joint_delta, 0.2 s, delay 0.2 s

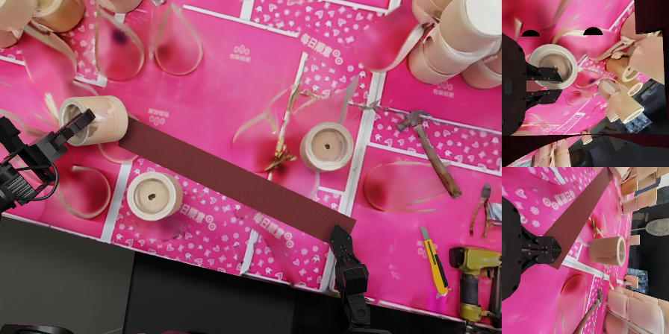R joints 51 -22 -13 -116 -14 8 19, 285 -319 21, 74 26 -62, 34 -94 1, 0. L joints 26 60 15 -111 116 26 25, 469 360 161, 67 -29 -68, 31 -73 61, 19. Camera 364 -69 1352, 4 1 -100, 17 -99 0

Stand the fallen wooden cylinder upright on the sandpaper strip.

R500500502504501505499500 L316521318460473482685481
